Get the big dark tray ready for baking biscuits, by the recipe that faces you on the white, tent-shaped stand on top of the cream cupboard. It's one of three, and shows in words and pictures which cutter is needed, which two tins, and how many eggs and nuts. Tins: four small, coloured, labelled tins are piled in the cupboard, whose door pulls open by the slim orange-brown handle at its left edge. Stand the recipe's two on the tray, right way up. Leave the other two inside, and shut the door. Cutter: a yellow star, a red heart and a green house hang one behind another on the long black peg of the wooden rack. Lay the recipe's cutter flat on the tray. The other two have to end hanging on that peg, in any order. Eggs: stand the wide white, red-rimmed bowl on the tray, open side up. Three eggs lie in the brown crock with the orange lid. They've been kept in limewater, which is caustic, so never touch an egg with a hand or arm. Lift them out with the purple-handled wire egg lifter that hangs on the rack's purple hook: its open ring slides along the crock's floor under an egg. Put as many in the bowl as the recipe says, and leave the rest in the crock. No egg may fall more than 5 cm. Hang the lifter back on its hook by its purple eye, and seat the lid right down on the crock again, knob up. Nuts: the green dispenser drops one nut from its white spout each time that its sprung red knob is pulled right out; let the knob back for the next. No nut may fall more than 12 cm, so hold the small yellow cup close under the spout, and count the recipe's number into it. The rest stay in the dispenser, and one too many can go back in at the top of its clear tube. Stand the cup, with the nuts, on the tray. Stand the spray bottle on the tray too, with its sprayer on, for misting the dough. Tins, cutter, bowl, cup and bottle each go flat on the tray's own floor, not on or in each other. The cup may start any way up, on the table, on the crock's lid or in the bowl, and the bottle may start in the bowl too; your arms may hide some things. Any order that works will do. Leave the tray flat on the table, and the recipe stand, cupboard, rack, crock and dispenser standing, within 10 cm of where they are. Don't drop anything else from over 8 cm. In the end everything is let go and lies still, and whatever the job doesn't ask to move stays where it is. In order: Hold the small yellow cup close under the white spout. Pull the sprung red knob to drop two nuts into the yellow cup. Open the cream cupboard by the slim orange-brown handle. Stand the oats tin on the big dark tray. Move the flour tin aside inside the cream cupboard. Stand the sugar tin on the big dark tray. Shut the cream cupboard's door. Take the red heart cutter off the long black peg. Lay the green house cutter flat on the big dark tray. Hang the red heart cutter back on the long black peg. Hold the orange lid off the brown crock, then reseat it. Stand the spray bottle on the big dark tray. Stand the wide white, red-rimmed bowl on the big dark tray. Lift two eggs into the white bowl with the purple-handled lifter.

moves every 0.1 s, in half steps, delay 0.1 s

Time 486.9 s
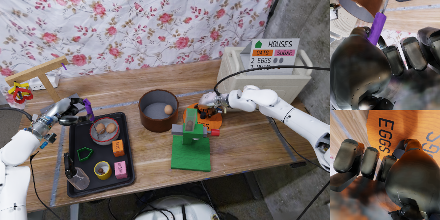C553 R552713401500600500566500425023e624631307 L429663370579556526466504594016e422653237

L480484533502462500490
L477498541504454499490
L481506541502452498490
L484506544502454498490
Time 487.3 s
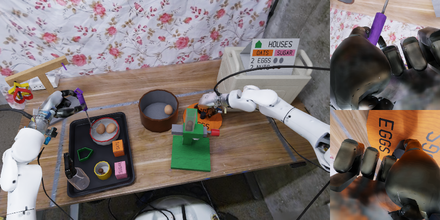C553 R552713401500600500566500425023e624631307 L422659378566556550439501579016e427657234

L486500546505454497490
L483496550505452497490
L484492556505450497490e552522566
L486490560507448497490
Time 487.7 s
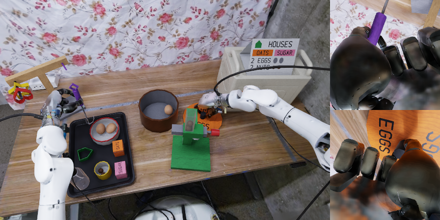C553 R552713401500600500566500425023e624631307 L415661387543556571414501551016e436663240

L485488562506450499490
L485490564507452497490
L482492568505468497490
L482496572503484496490
